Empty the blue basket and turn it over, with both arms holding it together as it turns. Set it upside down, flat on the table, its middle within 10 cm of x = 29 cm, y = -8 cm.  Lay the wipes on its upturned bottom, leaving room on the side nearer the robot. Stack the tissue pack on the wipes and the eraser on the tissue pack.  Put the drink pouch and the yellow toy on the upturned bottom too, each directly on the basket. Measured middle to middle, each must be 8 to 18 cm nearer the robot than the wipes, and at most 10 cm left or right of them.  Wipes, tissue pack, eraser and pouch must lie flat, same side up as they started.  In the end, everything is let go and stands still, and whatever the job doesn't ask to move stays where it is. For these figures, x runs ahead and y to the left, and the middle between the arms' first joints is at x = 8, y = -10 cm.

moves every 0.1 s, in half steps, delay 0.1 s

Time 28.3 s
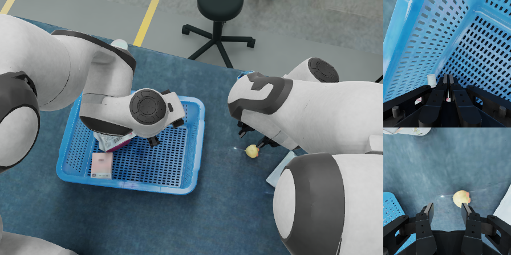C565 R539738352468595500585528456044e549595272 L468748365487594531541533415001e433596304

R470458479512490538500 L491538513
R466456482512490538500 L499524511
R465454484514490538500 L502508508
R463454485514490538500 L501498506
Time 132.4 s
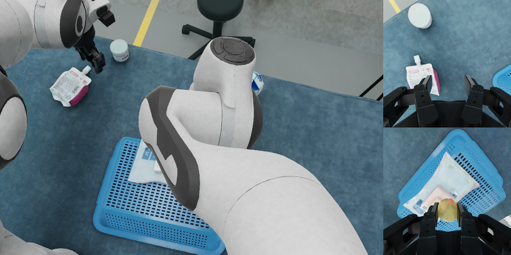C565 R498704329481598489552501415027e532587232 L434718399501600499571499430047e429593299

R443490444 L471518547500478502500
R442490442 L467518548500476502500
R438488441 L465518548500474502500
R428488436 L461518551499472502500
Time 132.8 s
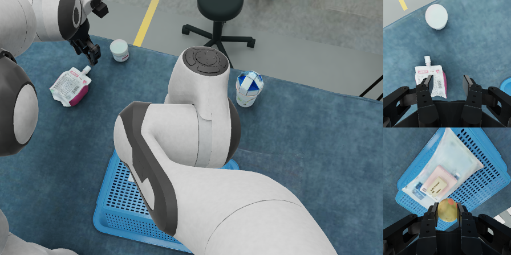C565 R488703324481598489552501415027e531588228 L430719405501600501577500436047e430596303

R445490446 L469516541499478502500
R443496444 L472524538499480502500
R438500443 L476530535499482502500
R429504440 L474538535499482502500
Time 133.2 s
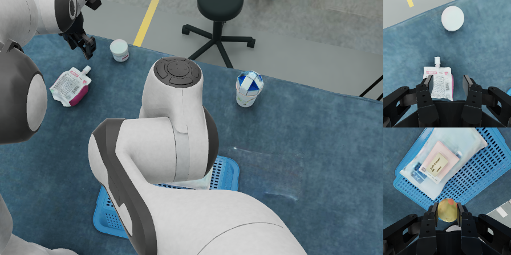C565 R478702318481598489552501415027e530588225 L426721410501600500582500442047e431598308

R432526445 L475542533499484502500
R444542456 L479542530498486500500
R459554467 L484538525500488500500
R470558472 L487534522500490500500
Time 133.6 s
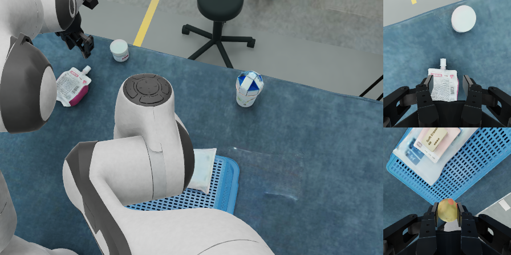C565 R468705312482598490553501415027e529588225 L423726413500600499584499446047e432601312

R480552478496506501490 L492526518502492501500
R486546485496506501490 L496526516502492501500
R491540488 L498526515502494500500
R495536489 L497526513504494499500
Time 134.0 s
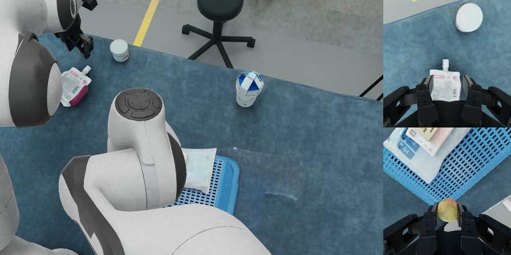C565 R466711311482598489552500415027e529588230 L422728414500600498585499447047e433603315

R498532490 L497526513504494499500
R499530490 L495526514504494501500
R499530490 L496526516504496501500
R499530490 L498526515506496500500
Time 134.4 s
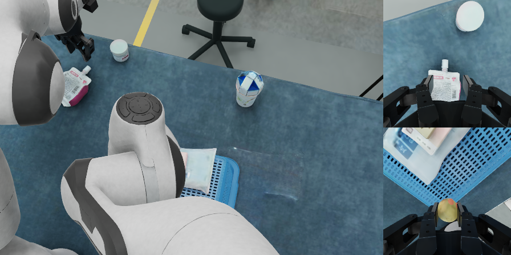C565 R465714310481598489552500414027e529588233 L422730414500600497585498448047e433604316

R501526489 L498522515506496500500
R502520491 L498518515506496500500
R504514491 L496514516506496500500
R504510493 L496512516506496500500
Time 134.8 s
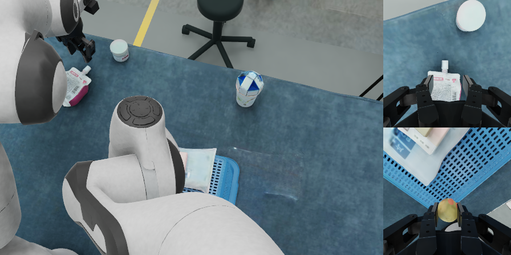C565 R465716310481598489552500414027e528588235 L422732414500600497585499448047e434605317

R504508493 L495510514506496500500
R504508493 L495510514506496500500
R504508493 L496510509504496499500
R504508493 L498510509
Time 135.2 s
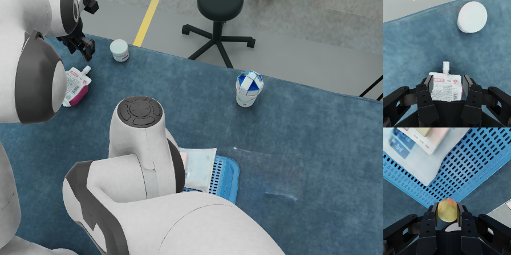C565 R465716310481598489551500414027e528588235 L422732415500600498585499448047e433605317

R504508493 L498508509
R503506495 L498508509
L498508509
L500508508
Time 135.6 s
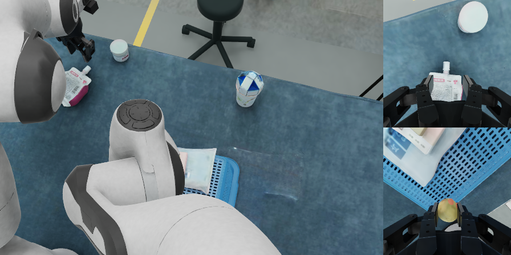C565 R466717309482598489551499414027e528588235 L422732415500600499586499448047e433605317

L500506506
L499504504
L499502504
hold
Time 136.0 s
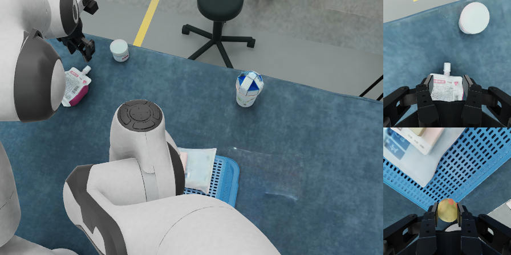C565 R465717309481598489550499414027e528588235 L422733415500600499586499448047e433605318

hold
R502522501 L501532504502504501500
R505544503 L501562506502512501500
R504544501 L501560504500512502500
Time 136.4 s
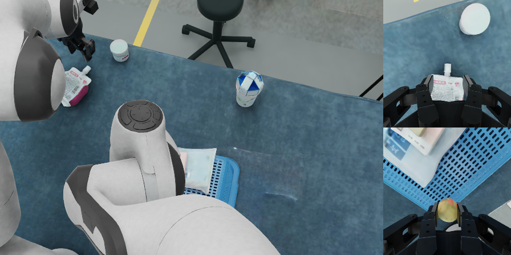C565 R466718310481598490550501413027e528588236 L422735416500600500585500448047e433606319

R501548498 L498576500500510500500
R498544499 L497582503500506500500
R496534501 L497566505
R496528501 L498554507
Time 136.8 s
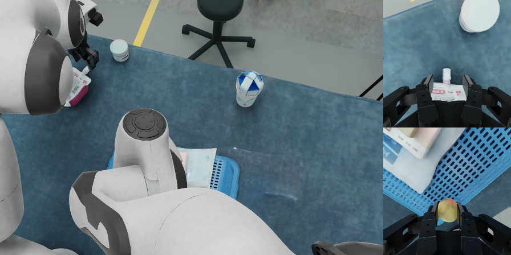C565 R466724309480598490549500413027e528588241 L422747415500600500584500446047e434611324

R498524500 L498544507
R499516502500496498517 L500528508
R500512502500496498517 L500520506
R500510502500496498517 L500510506
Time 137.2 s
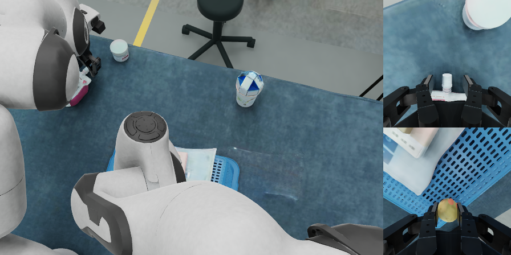C565 R465726309480597489549500413038e528588244 L422753415500600499584500446047e434615327

R500508502500496498510 L500504506
R508478506 L499500504
R513448509 L499498504
R513446509 L499498504
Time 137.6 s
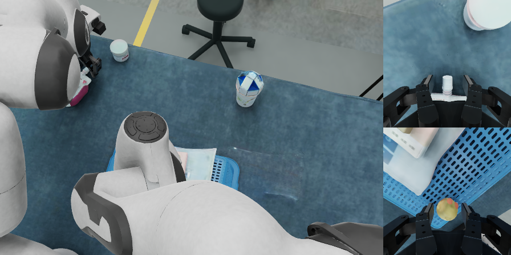C565 R466725309480597489549500413044e528588242 L422753416500600499584500446047e434615328

R519424510
R523410511
R529396509
R522416507
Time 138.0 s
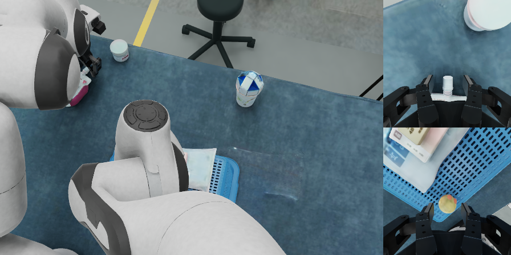C565 R468716311482598489548500412044e528588233 L422753416500600500584500445047e434615328

R534420504500496500500
R548426500500498500500
R562422499500498498500
R551438497
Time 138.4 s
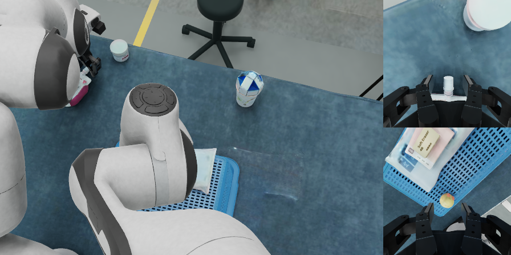C565 R474706313482598490547500412044e529589223 L422753416500600500583500444047e434615328

R565450496500500498508 L500500500500500500460
R579462493501502496508 L500500498500500500460
R599468493500504492506 L500500498500500500460
R584476491500502492500 L500500498500500500465
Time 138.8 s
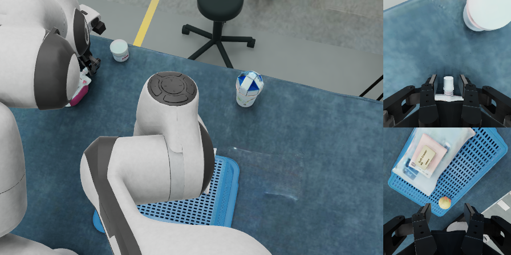C565 R482699314482598492543501410052e529590216 L422753416500600500583500444026e434615328

R589478492500502492505 L500500498500500500474
R592478489500502492505 L500500498500500500482
R605478490500504492500 L500500498500500500487
R586480489500502494500 L500500498500500500487
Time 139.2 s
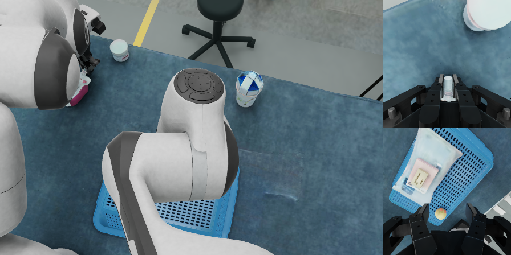C565 R493697314485599493538500408057e529592210 L422753416500600500583500444013e434615328

R590480490500502494505 L500500498500500500488
R594480487500502492505
R604478488500502492500
R583482487500500494500
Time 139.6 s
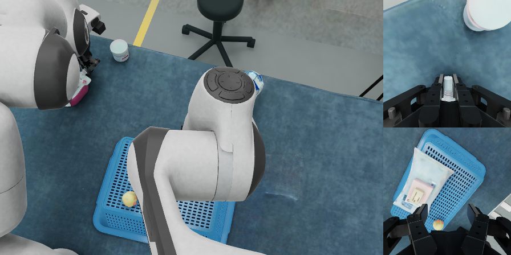C565 R505695315487599495534500406062e529594206 L422753416500600500583500444013e434615328

R585482487500502494506 L500484498
R589480486500502492506 L500468498
R602478487498504492500 L500452498
R581482486499502494500 L500452498
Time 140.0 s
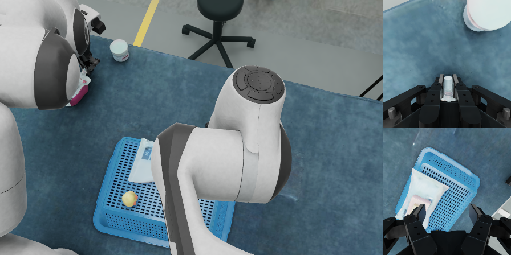C565 R516693315490599497529500404068e528595202 L422752417500600501583500444013e434615327

R585482487499502494505 L499432494
R589482486499502494505 L497416488
R599480485498504492500 L496402483494500501490
R580484484 L497416478492500502490
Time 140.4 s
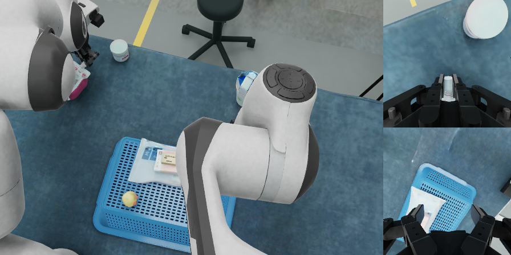C565 R528691316492600498525500403073e526596201 L422745419501600503582501443013e433612325

R582484483499502494505 L498414476492498502490
R587482484499502494505 L499414473493496504490
R599480483499504494500 L499408473493496504490
R579484484 L499424471493496504490
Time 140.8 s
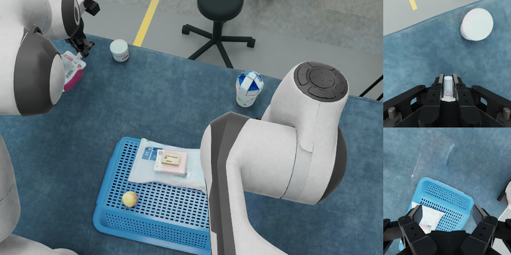C565 R540689316495600500520501402077e524597201 L422734420502600503582500442013e431607320

R579484484497502497505 L499422471493496504490
R575484485497502495505 L499426471493494504490
R575482487497502495500 L499428471493494506490
R569482489 L499432471493494506490
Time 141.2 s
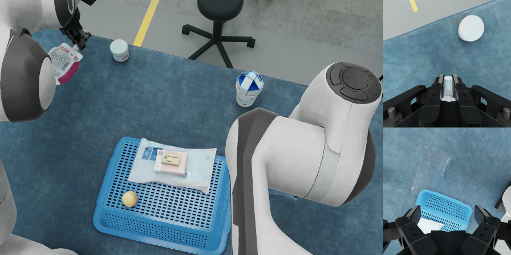C565 R550688315497600500515501401082e523597202 L422725420502600503581500442013e430603316

R560482491497498497500 L499442473493494506490
R550482494497498497500 L498450474493494504490
R542484496 L498458474493494504490
R538486495497498497500 L496464474491494504490
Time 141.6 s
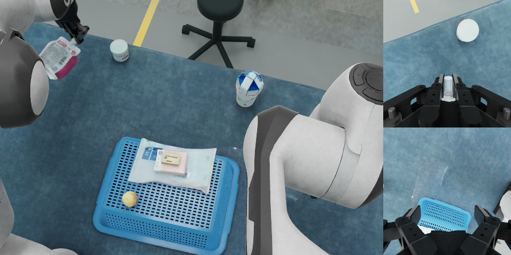C565 R557687315499600501513501401082e522597202 L422719419502600503581500442013e429601313

R536486495 L496466474491494506490
R536488495 L496468476493494506490
R534488497 L497466478493494506490
R534488497498496499500 L497466478493494506490
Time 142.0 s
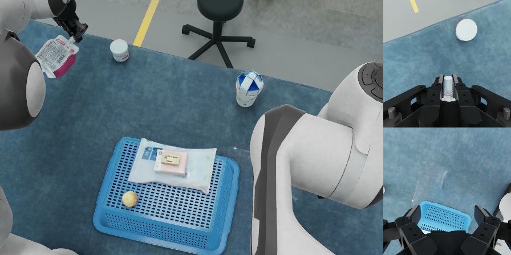C565 R560686315500600501511501401082e522597203 L422717419502600503581500442013e429600311

R530490497e501494512 L497470478493494506490
R524492498 L497474480493494506490
R520492497496494499500 L497478480493494504490
R514494499496494499500 L497480478493494504490
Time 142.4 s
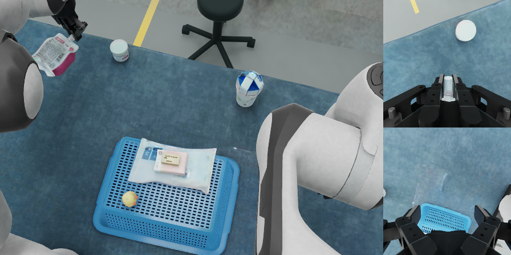C565 R562686314500600502511502401082e521597203 L422716419502600503581500442012e429599311

R512494499496494499500 L495482479493494504490
R512494499496494499500 L495482481493494506490
R512494499496494499500 L497482480493494506490
R512494499496494499500 L497482480493494504490
R510494499496496499500 L497482480493494504490
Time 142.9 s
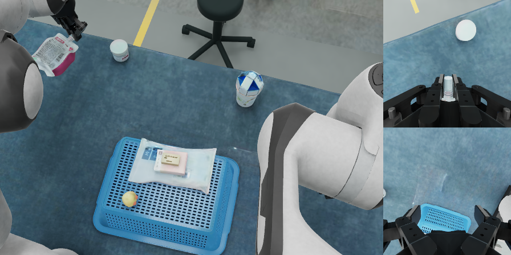C565 R562685315500600502512502401082e521596203 L422716419502600503581500442012e429599311

R508496498 L497482480493494504490
R503498497 L497482480493494504490
R501498496 L497482480493494504490
R501498496 L496482484495494505490
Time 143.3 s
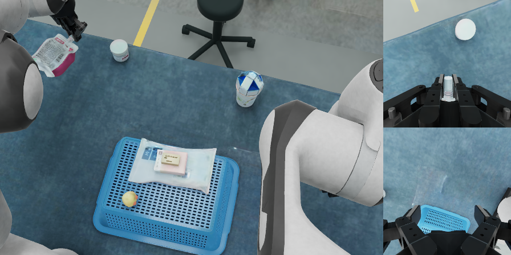C565 R563685315501600501512501401082e521596204 L422715417502600501582499443012e429599310

R501498496 L498486490497496505490
L500492494
L501498496
L499502496
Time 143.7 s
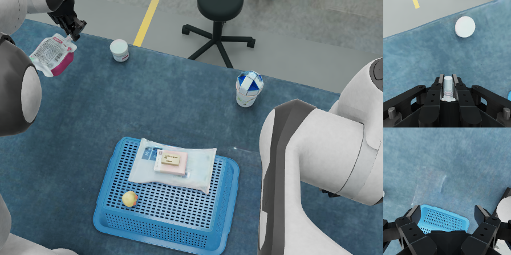C565 R563685315501600500513500401082e521596204 L422713417500600501583500444012e429598309

L499504496
L497502497
L497502497
L499502496
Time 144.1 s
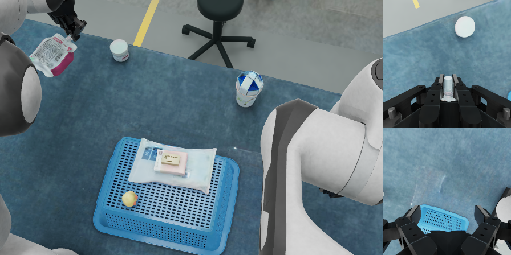C565 R564685314500600500513500401082e522596204 L422713417500600501583500444012e429598309

L499504496
L499504496
L499504496
L499504496
L499504496
L518500473498506500490
L535498450498514500490
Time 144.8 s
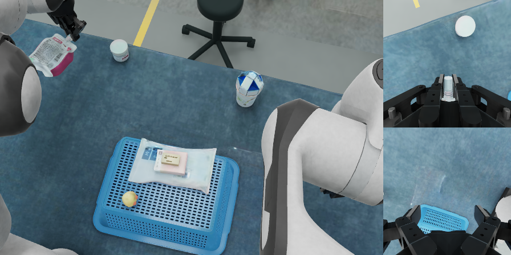C565 R564685314500600500513500401082e522596204 L422713416500600500583500444012e429598308

L538496447500514500490
L547490434501518498490
L550486430503520497490
L555486422503522497490
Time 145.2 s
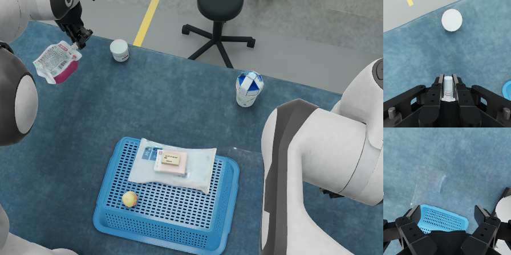C565 R563685314500600500513500401082e522596204 L429713406499600497577499437012e429595302

L544488437505518497490
L546490437507520496490
L547490434507522496490
L554492429508524498490
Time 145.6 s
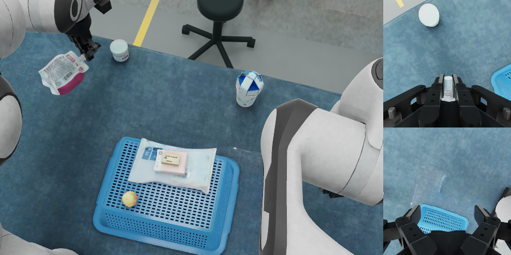C565 R563685314500600500513500401082e522596204 L435712398499600496572498431012e427592295

L545492443508520498490
L547490441507522496490
L548490438507522496490
L553490431507524496490
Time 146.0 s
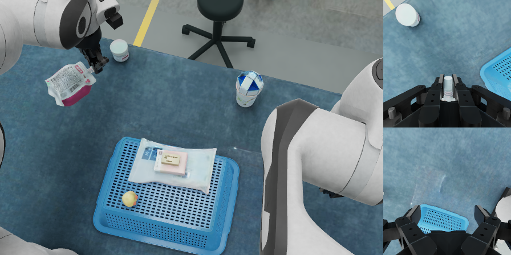C565 R563685314500600500513500401082e522596204 L442711388499600496565498424012e425589288

L544492446509520496490
L547490443509520496490
L548490438509522496490
L555488430507524496490
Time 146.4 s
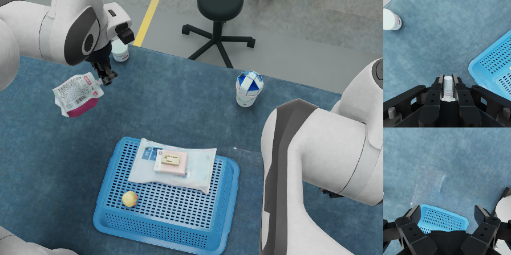C565 R563685314500600500513500401082e522596204 L449710378499600496558498418012e423588281

L544490446507520496490
L545490443507520496490
L547490441507522496490
L555490432507524496490
